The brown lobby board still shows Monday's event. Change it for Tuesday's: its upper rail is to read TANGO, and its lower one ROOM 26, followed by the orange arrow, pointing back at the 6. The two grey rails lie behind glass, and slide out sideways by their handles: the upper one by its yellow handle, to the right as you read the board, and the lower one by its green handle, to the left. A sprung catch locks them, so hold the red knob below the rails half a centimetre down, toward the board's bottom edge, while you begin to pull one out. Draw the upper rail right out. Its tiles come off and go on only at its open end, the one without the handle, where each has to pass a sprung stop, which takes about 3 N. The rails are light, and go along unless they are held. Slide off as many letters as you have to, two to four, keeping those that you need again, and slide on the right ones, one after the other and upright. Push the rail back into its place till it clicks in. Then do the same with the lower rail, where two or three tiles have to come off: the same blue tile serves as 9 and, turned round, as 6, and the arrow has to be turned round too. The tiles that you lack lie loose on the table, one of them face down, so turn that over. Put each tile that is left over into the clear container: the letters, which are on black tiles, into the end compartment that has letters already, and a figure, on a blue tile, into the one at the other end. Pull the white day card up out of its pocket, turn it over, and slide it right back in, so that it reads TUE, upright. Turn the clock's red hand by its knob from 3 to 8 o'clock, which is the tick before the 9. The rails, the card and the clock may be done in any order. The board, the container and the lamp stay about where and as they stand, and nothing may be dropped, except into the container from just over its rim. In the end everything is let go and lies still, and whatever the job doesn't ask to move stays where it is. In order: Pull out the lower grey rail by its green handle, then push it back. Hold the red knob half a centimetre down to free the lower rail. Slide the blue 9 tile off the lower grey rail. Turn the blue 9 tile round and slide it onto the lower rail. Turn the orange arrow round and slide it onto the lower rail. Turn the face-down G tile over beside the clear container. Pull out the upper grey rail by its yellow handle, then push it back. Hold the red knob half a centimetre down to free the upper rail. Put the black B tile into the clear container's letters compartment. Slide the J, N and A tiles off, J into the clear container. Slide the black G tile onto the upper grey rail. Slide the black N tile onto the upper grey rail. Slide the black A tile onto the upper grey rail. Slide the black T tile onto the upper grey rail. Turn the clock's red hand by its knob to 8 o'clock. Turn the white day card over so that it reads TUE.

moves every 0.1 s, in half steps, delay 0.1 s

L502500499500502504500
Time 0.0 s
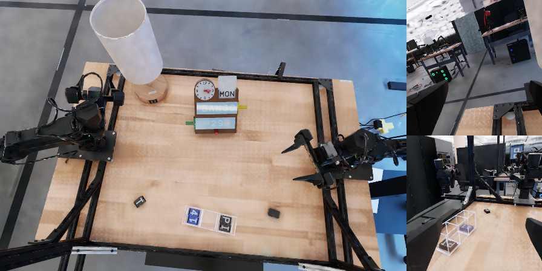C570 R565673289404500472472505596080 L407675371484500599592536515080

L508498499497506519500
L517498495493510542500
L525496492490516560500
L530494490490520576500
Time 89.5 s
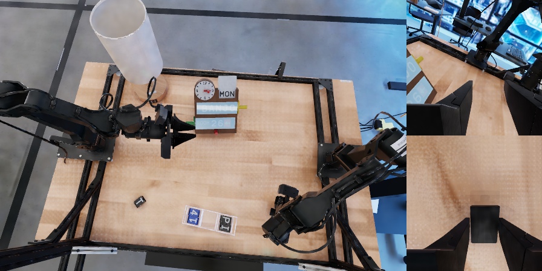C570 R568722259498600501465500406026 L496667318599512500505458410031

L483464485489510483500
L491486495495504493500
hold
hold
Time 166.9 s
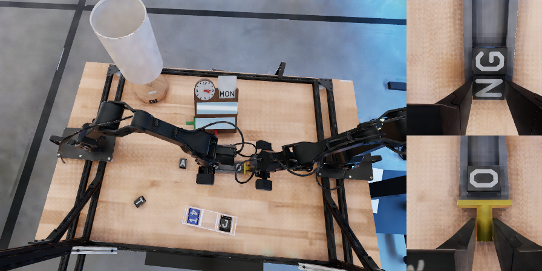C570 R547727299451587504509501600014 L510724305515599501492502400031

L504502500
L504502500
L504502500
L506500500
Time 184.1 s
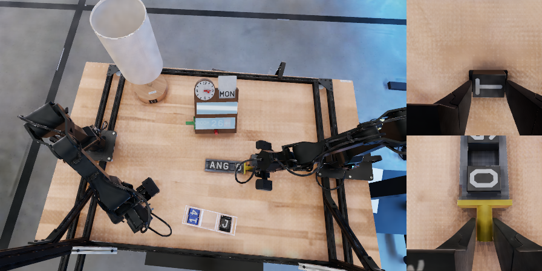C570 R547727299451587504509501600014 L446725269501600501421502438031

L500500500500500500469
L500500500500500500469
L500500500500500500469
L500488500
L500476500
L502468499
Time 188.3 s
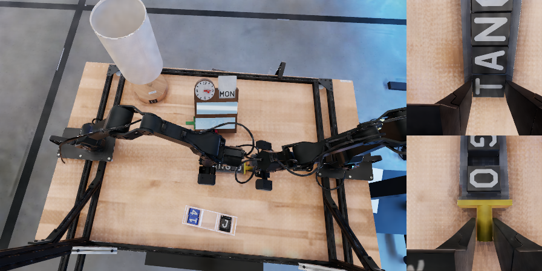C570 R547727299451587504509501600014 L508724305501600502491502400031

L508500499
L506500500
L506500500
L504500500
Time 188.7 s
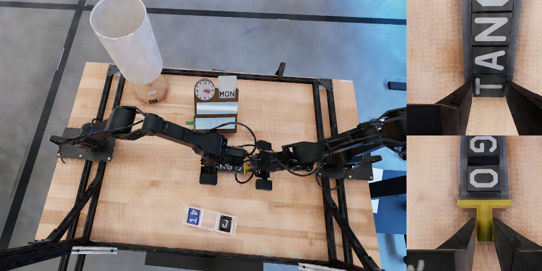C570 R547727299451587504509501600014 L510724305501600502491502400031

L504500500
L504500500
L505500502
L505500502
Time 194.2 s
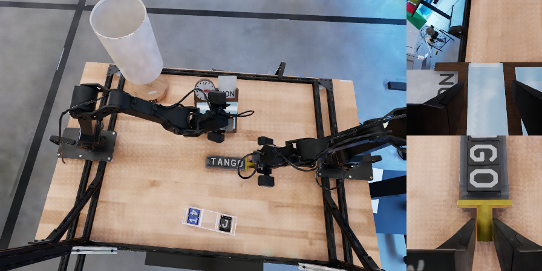C570 R549724305449586505507499600014 L527691348561553558502572431045

R540466566512492508490
R548464569515490509490
R555466566517490510490
R558470562522490511490
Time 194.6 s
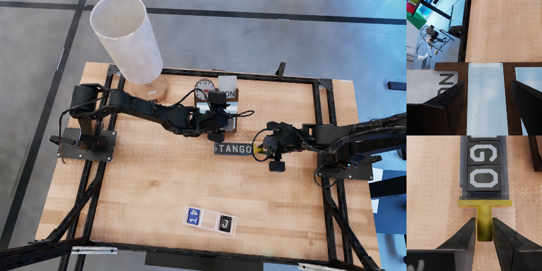C570 R558716318443582509501490599014 L527692348561553558502572431045

R562474556524490512490
R562480550526490511490
R559486543527492508490
R553492534526494506490
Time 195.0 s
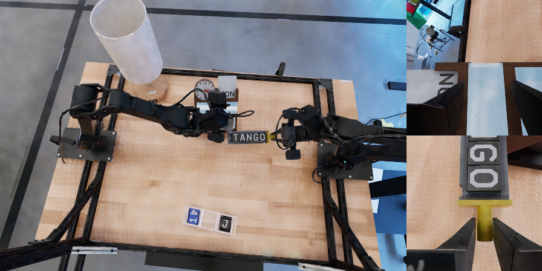C570 R570712329436575519496473596014 L527692348561553558502572431045

R546494528526494506490
R540498523526494505490
R531500517520496502490
R522502512516498502490
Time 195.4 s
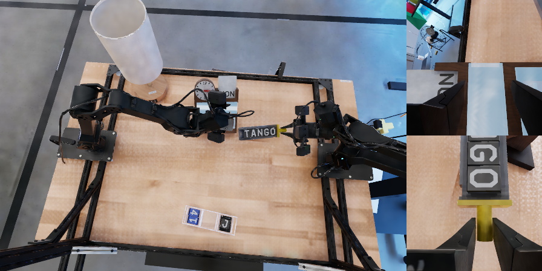C570 R578712333433570527494458591014 L527692348561553558502572431045

R512500508510498502490
R503500503
hold
hold
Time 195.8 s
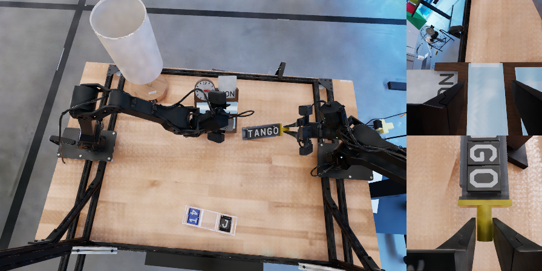C570 R580712335432567530492453588014 L527692348561553558502572431045

hold
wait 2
R501494513506504498490
R501480545518510492490
R502462579534518488490
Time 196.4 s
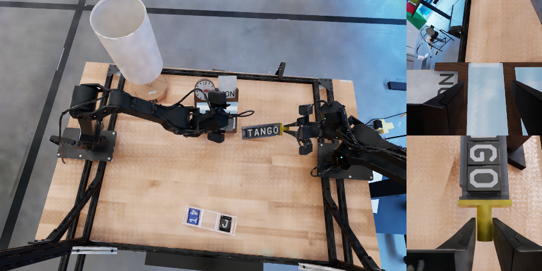C570 R580711337433566533494451587014 L527692348561553558502572431045

R504454598541522485490
R504456589537522485490
R504468563524516490490
R503486527511508495490
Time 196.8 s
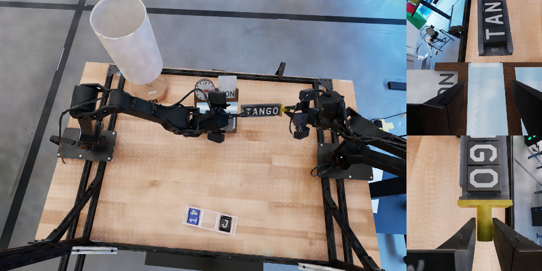C570 R581703355447561559499430572014 L527692348561553558502572431045

R500496506
hold
hold
hold
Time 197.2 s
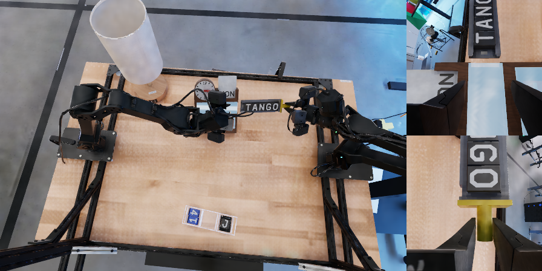C570 R581703356448561560499429571014 L527692348561553558502572431045

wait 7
R497500499
R493500499
R489500500
R489500500
R489500500
R491500499
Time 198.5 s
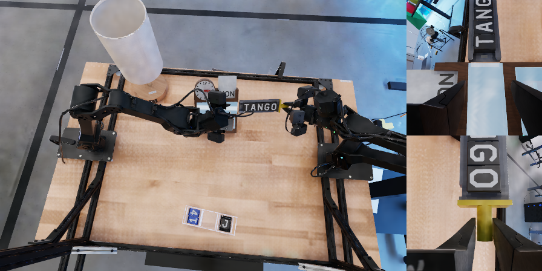C570 R579703356448561560499429571014 L527692348561553558502572431045

R492500501
R489500500
R489500500
R489500500
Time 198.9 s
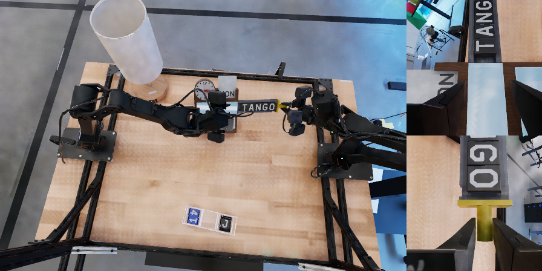C570 R577703356448561560499429571014 L527692348561553558502572431045

R494500500
hold
hold
hold
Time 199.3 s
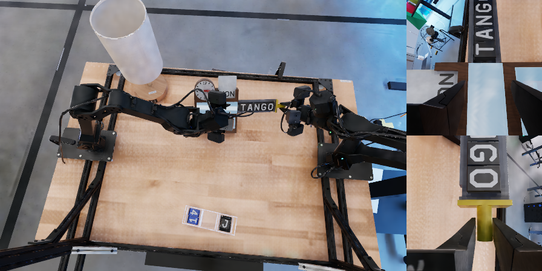C570 R576703356448561560499429571014 L527692348561553558502572431045

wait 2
R487500499
R476500499
R470498500
R470500500
R470500500
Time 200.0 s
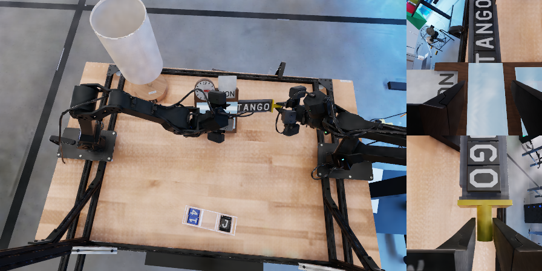C570 R571703356448561560499429571014 L527692348561553558502572431045

R471500499
R482500499
R480500499
R474500500
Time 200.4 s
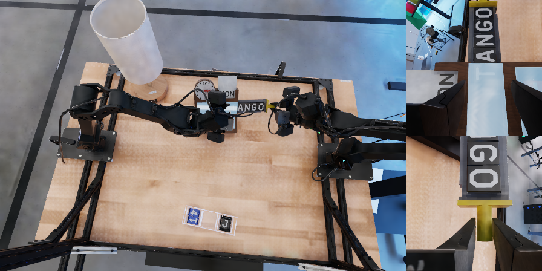C570 R567703356448561560499429570014 L527692348561553558502572431045

R471502497498500501490
R471500499
R471500499
R471500499
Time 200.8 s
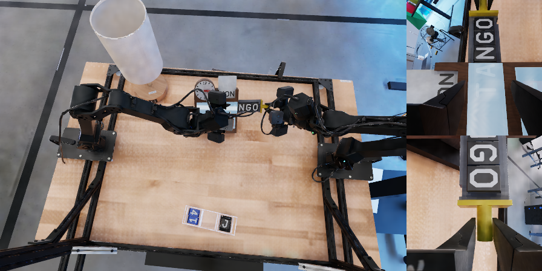C570 R561703356448561560499430571014 L527692348561553558502572431045

R480500499
R480500499
R476500499
R470500500
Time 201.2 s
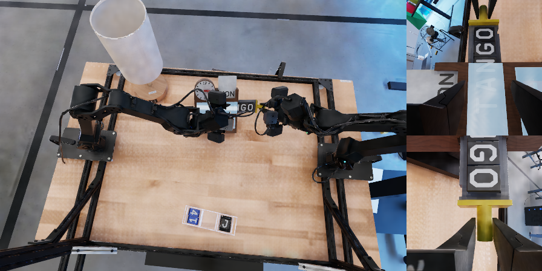C570 R556703356448561560499429571014 L527692348561553558502572431045

R471502499
R473500498
R476500499
R480502498
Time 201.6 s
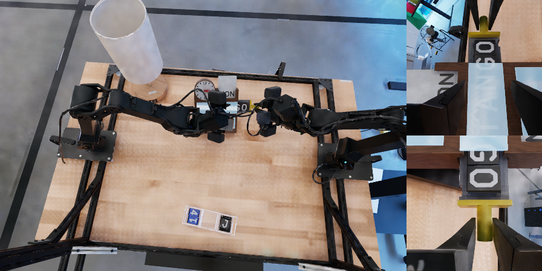C570 R550703355448561560499429571014 L527692348561553558502572431045

R480500499
R483500501
R485500500
R487502499
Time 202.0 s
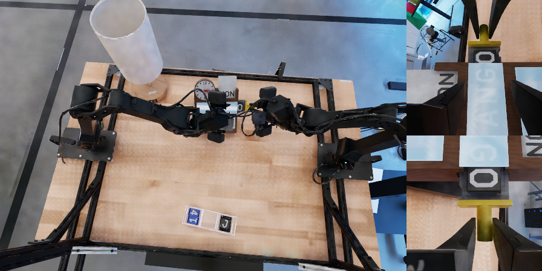C570 R546703355448561560499429571014 L527692348561553558502572431045

R487500499
R488500498
R491500499
R491502499
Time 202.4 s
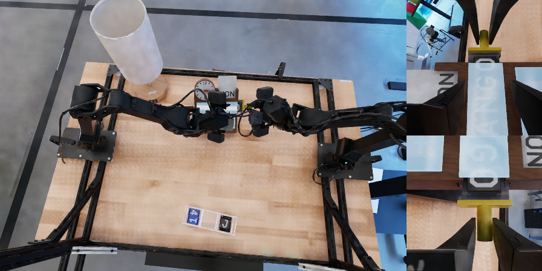C570 R544703355448561560499429571014 L527692348561553558502572431045

R491502499
R490500498
R490502498
R489502500
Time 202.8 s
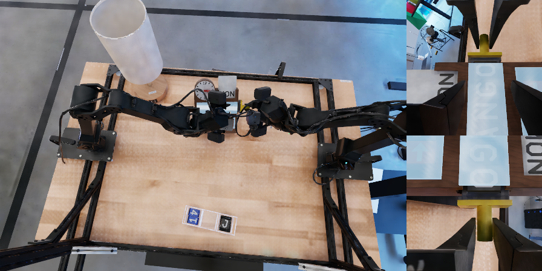C570 R542703355448561560499429571014 L527692348561553558502572431045

R491500499
R491500499
R491502499
R491500499
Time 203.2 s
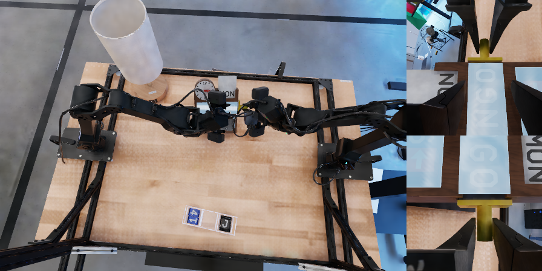C570 R540703355448561560499429571014 L527692348561553558502572431045

R496500500
hold
hold
hold
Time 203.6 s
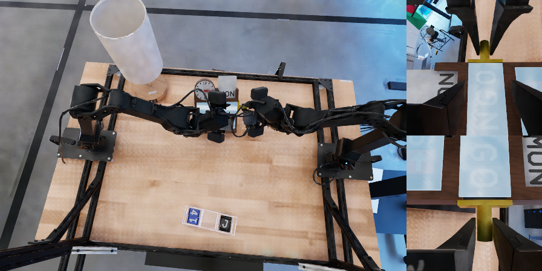C570 R540703355449561560499429571014 L527692348561553558502572431045

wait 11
R497500499498500501519
R497502499498500501519
R498500501500500500515
hold
hold
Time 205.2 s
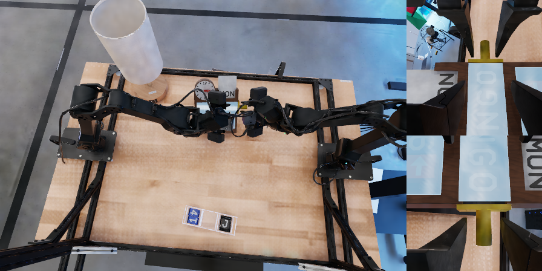C570 R539703355448561560500430571031 L527692348561553558502572431045

hold
hold
R505492491
R508486484
R509482479
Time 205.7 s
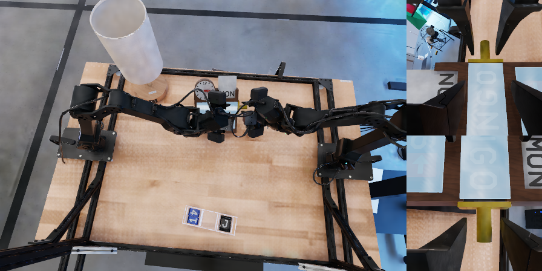C570 R540702354448561560499430571031 L527692348561553558502572431045

R509480479
R508484484
R506490493
R502498499
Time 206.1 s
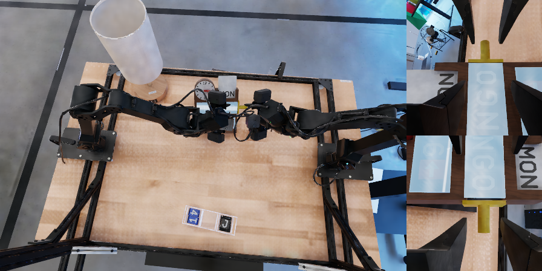C570 R541699350448561560499430571031 L527692348561553558502572431045

hold
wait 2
L491494504499498503500
L471474519498492505500
L448454530500488511500
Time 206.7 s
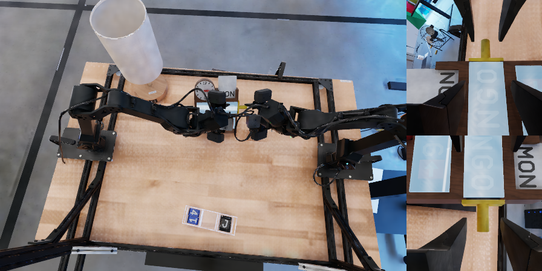C570 R541698350448561560499430571031 L524690349559555559502572431045

L429444538500486515500
L429448533499486513500
L449466523499490509500
L478486509
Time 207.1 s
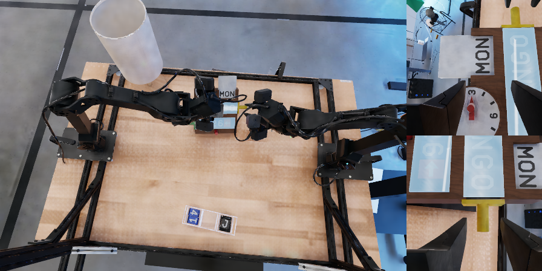C570 R541698350448561560499430571031 L512680356549560564502572431045

L494496502
hold
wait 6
L496500506500496504500
L483500518500490511500
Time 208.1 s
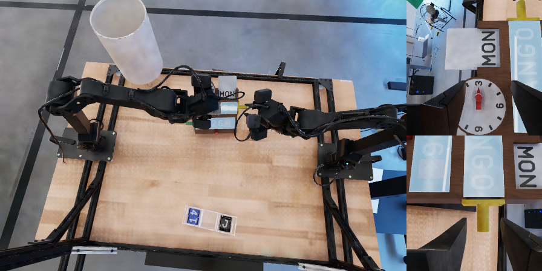C570 R541698350448561560499430571031 L511679356548560564502572431045

L479498524500488511500
L488500514499492507500
hold
hold
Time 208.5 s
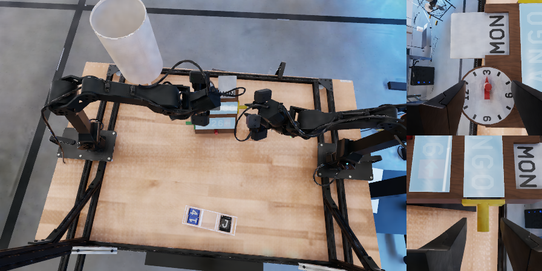C570 R541698350448561560499430571031 L508679360540563567502572431045

hold
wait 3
L501508508
L503524523
L501532530
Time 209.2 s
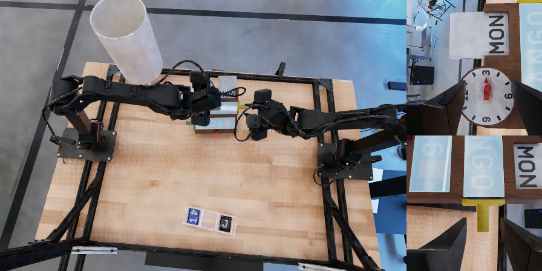C570 R541698350448561560499430571031 L509680361540563567502572431045

L501518517
L500504504
hold
hold
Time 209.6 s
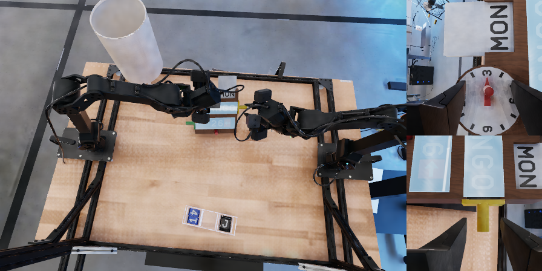C570 R541698350448561560499430571031 L509684364540563566502572431045

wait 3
L500500500500500500460
L500500500500500500460
L500500500500500500468
L500500500500500500488
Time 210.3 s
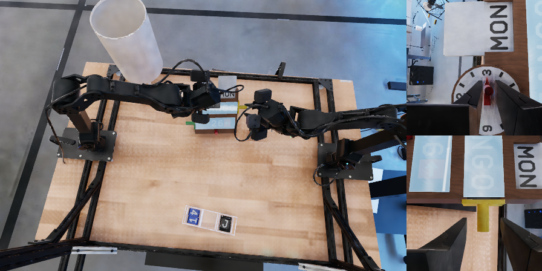C570 R541698350448561560499430571031 L509684364540563566502572431010

L500500500502500499493
L500500500500500500492
L500500500500500500492
L500504496
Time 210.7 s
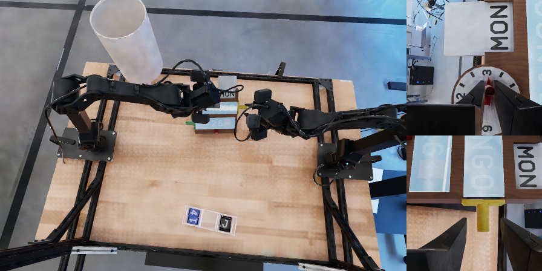C570 R541698350448561560499430571031 L509684364541563567502572431008

L500506494
L497508493
L495506493
L491508495
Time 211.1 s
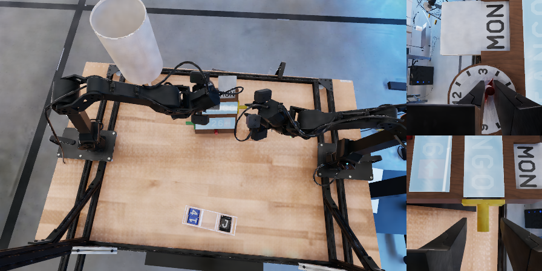C570 R541698350448561560499430571031 L508685363541563567502572431008

L491508495
L494504496
L493502499
L492504497
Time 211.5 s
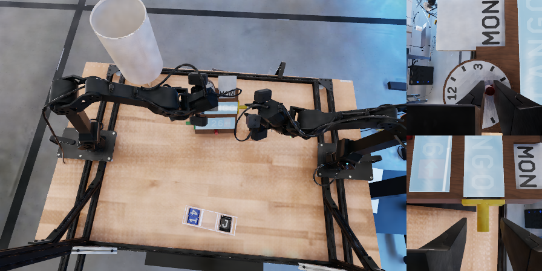C570 R541698350448561560499430571031 L507685362541563567502572431008

L493504499
L494502500
L494500500
L492500501
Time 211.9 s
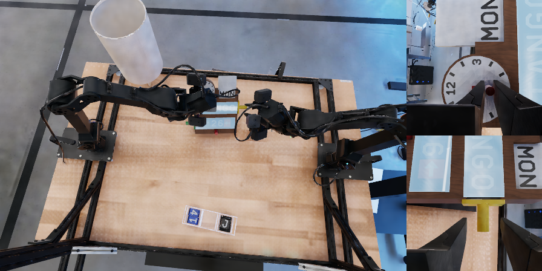C570 R541698350448561560499430571031 L506686362541563567502572431008

L494502500
L494500500
L496500500
L496500502
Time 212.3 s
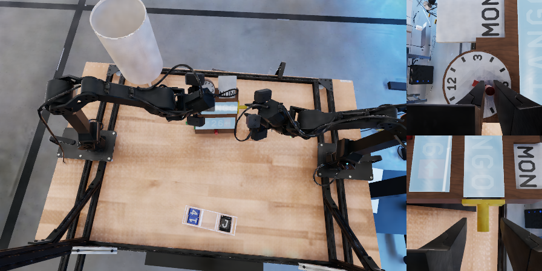C570 R541698350448561560499430571031 L504685362541563567502572431008

L496498502
L496500502
L495496504
L492494508
